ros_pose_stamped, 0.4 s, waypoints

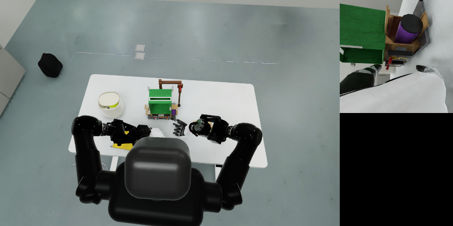R 430 -38 24, 64 76 -15, 0 -19 -98, 62, tips -26 124 205, -30 197 211, -39 127 163, -60 130 156, -82 134 150. L 282 47 -17, -46 -3 -89, 62 -72 -30, 85, tips 27 95 188, 24 210 191, 37 127 148, 58 132 141, 79 136 135. Camera -81 -48 1099, 47 2 -88, 4 -100 -1
right_pose: {position: {x: 0.4299, y: -0.0382, z: 0.0243}, orientation: {x: -0.726, y: 0.215, z: -0.260, w: 0.599}}
right_gripper: {position: 0.0619}
right_thumb: {thumb_x: -0.0257, thumb_y: 0.1238, thumb_z: 0.2049}
right_index: {index_x: -0.0300, index_y: 0.1965, index_z: 0.2111}
right_middle: {middle_x: -0.0389, middle_y: 0.1273, middle_z: 0.1629}
right_ring: {ring_x: -0.0604, ring_y: 0.1303, ring_z: 0.1563}
right_little: {little_x: -0.0815, little_y: 0.1338, little_z: 0.1502}
left_pose: {position: {x: 0.2817, y: 0.0472, z: -0.0173}, orientation: {x: -0.900, y: -0.364, z: 0.226, w: 0.077}}
left_gripper: {position: 0.0849}
left_thumb: {thumb_x: 0.0266, thumb_y: 0.0954, thumb_z: 0.1879}
left_index: {index_x: 0.0241, index_y: 0.2104, index_z: 0.1909}
left_middle: {middle_x: 0.0369, middle_y: 0.1268, middle_z: 0.1480}
left_ring: {ring_x: 0.0583, ring_y: 0.1320, ring_z: 0.1414}
left_little: {little_x: 0.0795, little_y: 0.1360, little_z: 0.1349}

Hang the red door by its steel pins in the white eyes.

right_gripper: {position: 0.0664}
right_thumb: {thumb_x: -0.0256, thumb_y: 0.1244, thumb_z: 0.2047}
right_index: {index_x: -0.0301, index_y: 0.1958, index_z: 0.2114}
right_ring: {ring_x: -0.0603, ring_y: 0.1303, ring_z: 0.1562}
left_pose: {position: {x: 0.2766, y: 0.0476, z: -0.0163}, orientation: {x: -0.900, y: -0.365, z: 0.225, w: 0.074}}
left_gripper: {position: 0.0883}
left_thumb: {thumb_x: 0.0266, thumb_y: 0.0959, thumb_z: 0.1880}
